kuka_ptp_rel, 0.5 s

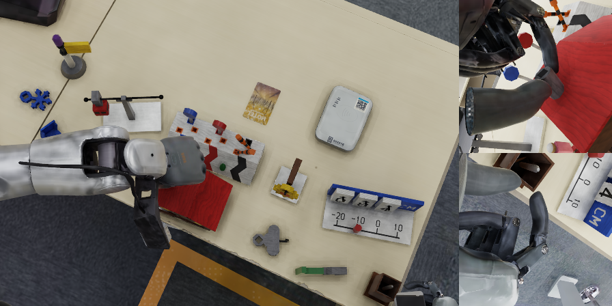R joints 5 -35 29 -101 9 -17 12, 343 -248 109, 9 76 -65, 98 4 18, 12, tips -38 153 33, -10 162 83, -19 121 31, -40 123 35, -59 115 34. L joints -39 40 -60 -108 -43 -53 6, 328 207 111, 2 36 -93, -61 75 28, 15, tips 45 -121 82, 40 -144 117, 16 -111 61, -1 -116 67, -23 -112 66. Camera 140 -5 1228, 25 13 -96, 47 -88 0

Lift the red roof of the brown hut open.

R: GRIP(14.7)
L: PTP_REL {A1 -3.78, A2 -5.01, A3 -1.75, A4 0.12, A5 4.78, A6 -9.80, A7 8.05}
L: GRIP(0.0)
